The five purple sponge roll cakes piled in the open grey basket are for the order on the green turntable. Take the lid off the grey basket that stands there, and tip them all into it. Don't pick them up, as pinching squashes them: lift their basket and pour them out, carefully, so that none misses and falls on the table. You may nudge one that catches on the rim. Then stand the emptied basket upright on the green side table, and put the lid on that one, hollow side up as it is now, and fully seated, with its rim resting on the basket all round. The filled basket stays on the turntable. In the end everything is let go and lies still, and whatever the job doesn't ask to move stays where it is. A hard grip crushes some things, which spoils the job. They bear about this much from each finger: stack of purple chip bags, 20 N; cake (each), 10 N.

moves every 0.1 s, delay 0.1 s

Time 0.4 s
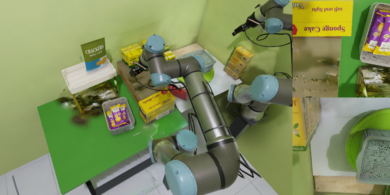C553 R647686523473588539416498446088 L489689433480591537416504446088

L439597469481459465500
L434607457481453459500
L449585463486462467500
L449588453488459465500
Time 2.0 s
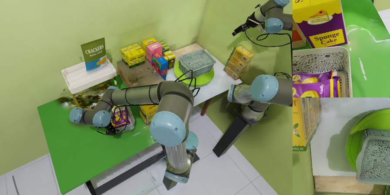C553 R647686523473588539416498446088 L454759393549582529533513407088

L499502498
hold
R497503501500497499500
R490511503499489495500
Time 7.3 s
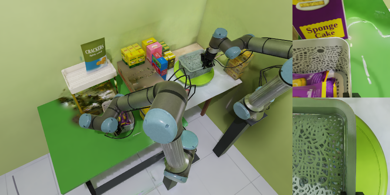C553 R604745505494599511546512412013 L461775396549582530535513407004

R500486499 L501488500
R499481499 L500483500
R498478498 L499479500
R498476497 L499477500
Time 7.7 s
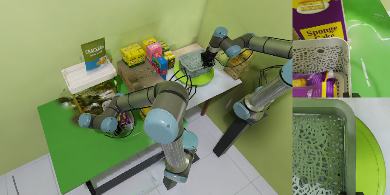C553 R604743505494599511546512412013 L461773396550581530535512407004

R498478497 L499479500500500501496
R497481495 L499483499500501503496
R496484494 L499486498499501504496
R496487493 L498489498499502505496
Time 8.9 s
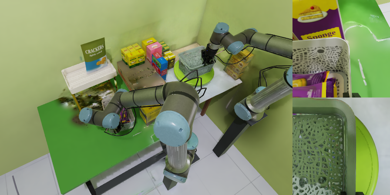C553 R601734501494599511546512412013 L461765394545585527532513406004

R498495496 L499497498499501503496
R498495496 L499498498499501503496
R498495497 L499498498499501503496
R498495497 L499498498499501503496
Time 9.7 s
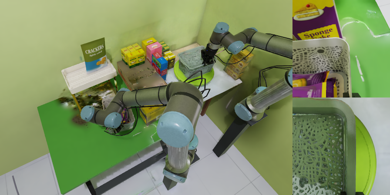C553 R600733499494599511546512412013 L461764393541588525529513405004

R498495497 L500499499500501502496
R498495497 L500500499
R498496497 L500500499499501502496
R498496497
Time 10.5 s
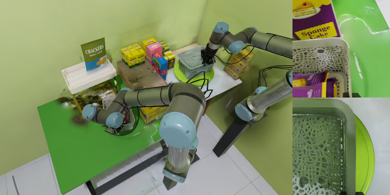C553 R599731498494599511546512412013 L461764393539589523528513405004

R500498500
R500498500
hold
hold
hold
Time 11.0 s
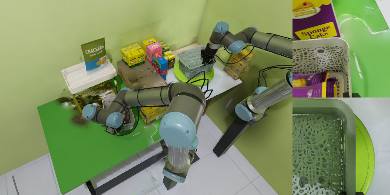C553 R599731498494599511546512412013 L461764393539589523528513405004

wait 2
R499497499500501500490
R496487497500503500490
R491472493499506500490
R487454487499510500490
R483434479499514500490
R482416470498518500490
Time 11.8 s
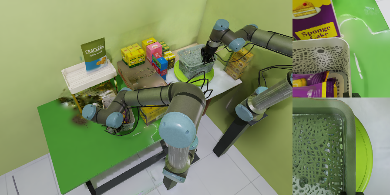C553 R598725496495599511542512410013 L461764393539589523528513405004

R484399459498521500490
R488386447499523500490
R493409456499519500490
R500403447499520499490
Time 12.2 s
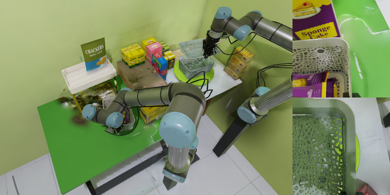C553 R593703488497599510526511404013 L461764393539589523528513405004

R509399439500521499490
R519388428500524499490
R519411441500519499490
R529409435500520500490
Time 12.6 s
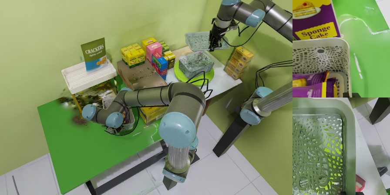C553 R594678474499599510509510401013 L461764393539589523528513405004

R538411432501521500490
R549409426501522500490
R541429441501518500490
R547433443501517500490
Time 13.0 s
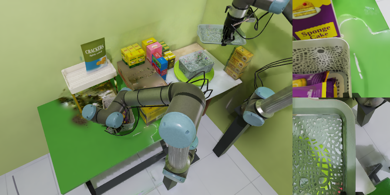C553 R602656458501599511492511401013 L461764393539589523528513405004

R549441447501516500490
R551445450502515500490
R548453456502514500490
R539465466501511500490
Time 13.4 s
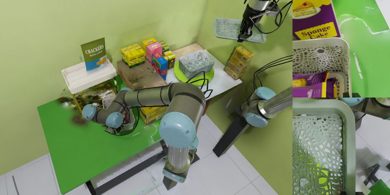C553 R614641445502599511479512403013 L461764393539589523528513405004

R526478478501507500490
R516488487500504500490
R508494494
R504497497
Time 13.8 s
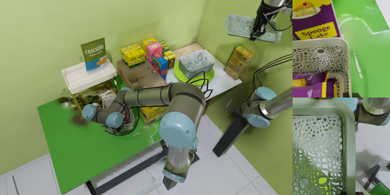C553 R621635439503599512472513405013 L461764393539589523528513405004

R502499499
hold
hold
hold
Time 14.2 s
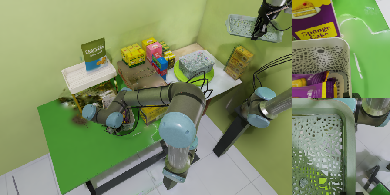C553 R622634438503599512471512405013 L461764393539589523528513405004

hold
L500497500
L502490502498498499496
L505479506496495496496
L510464510494492494496
L515449513491488491496
L522434515488485488496
L529421516485483486496
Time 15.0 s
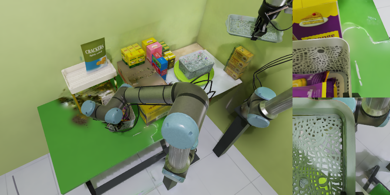C553 R622634438503599512471512405013 L463757395542588521534507406004

L537410515483481485496
L545401512481480484496
L552394507479479484496
L558391502477478484496
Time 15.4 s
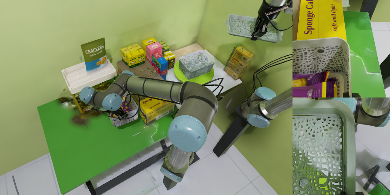C553 R622634438503599512471512405013 L471736398549585517548489413004

L563391496476479485496
L566394491476480486496
L567400486477481487496
L564409483478483489496
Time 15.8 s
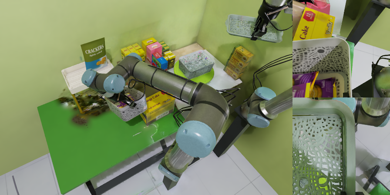C553 R622634438503599512471512405013 L485711398558581510559467427004

L558421481480486491496
L549436482484489493496
L537453486488492495496
L524470491492495497496
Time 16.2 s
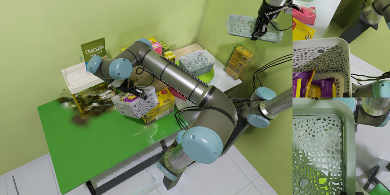C553 R622634438503599512471512405013 L499691394563577505564451441004

L515482495496497498496
L508491497498498499496
L504495499
L502498499
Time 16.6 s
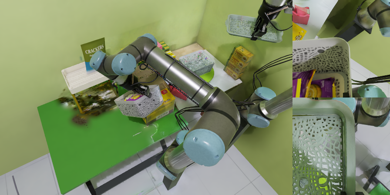C553 R622634438503599512471512405013 L503685392565576503565447446004

hold
L499500503501502500496
L493502513503508503496
L485506529508518506496
L477511550513529510496
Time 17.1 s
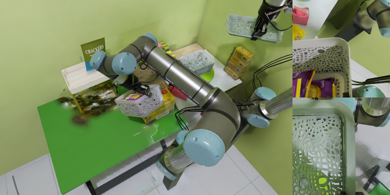C553 R622634438503599512471512405013 L503685393565576503565447445004

L471516573519542513496
L469520599524553516496
L473524624528563518496
L481520604522551514496
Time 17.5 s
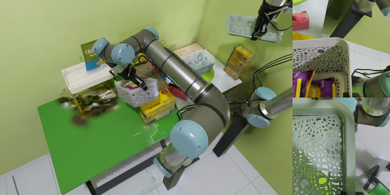C553 R622634438503599512471512405013 L497688408556583495548463421004

L491521622525557515496
L506523640526563515496
L509518615521552512496
L525520636524560514496
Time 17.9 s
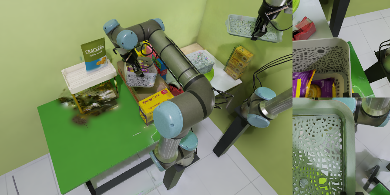C553 R622634438503599512471512405013 L493693437541591490507485401004

L523515601518544510496
L541518623521553511496
L534514594516540508496
L555516616520550510496
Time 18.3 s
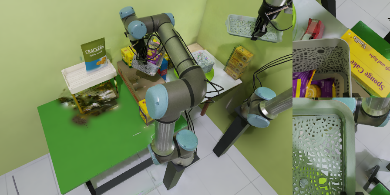C553 R622634438503599512471512405013 L498697465527596491466501406004

L545512589515538508496
L568514608519547510496
L589515619521554511496
L577513597517544509496
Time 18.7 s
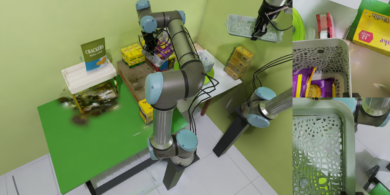C553 R622634438503599512471512405013 L510701490518598497434510426004

L593513601519548509496
L570510572513534507496
L581510573514537507496
L586510569514536507496
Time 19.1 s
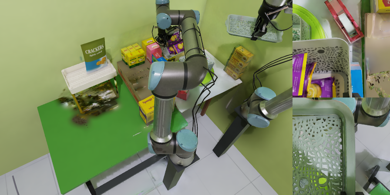C553 R622634438503599512471512405013 L530703514511599506411513457004

L585509564514534507496
L572508551511528506496
L551506534508519504496
L531504520505512503496
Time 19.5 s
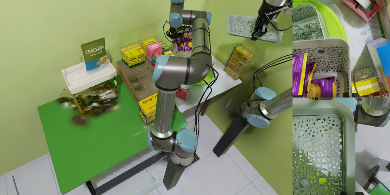C553 R622634438503599512471512405013 L549705529508599514402511484004

L516502511503506501496
L508502506501503501496
L504501504
L502501503
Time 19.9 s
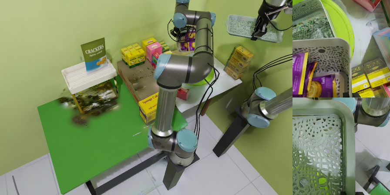C553 R622634438503599512471512405013 L554706532508598517401510492004

L501501502
hold
hold
hold
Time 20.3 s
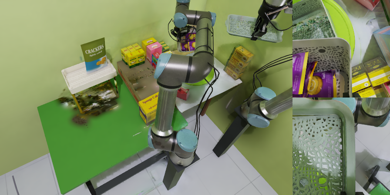C553 R622634438503599512471512405013 L555706533508598517401509492004

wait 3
L499503499505498501496
L498506500509495502496
L497510500516492504496
L497512501522489506496
L496514501525487507496
L496516501528485508496
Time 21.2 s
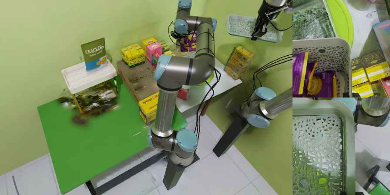C553 R622634438503599512471512405013 L554709533503596527401507487004

L496516500529485509496
L496516500529484509496
L496516499530484509496
L496516499530484508496
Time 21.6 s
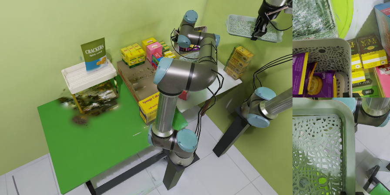C553 R622634438503599512471512405013 L553713534491587548403503476004

L497513497530486508496
L498511494530487509496
L502506490530490510496
L504502485530493510496
